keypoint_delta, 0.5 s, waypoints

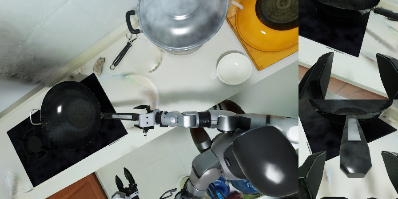R -185 669 -86, -95 33 -2, -2 1 100, 67. L -246 649 -332, -59 42 69, 69 -19 70, 54. Camera 845, -19 98 -2, 98 19 0

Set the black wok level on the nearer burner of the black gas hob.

R499496494501498495499495504 L500500500503499503497501497
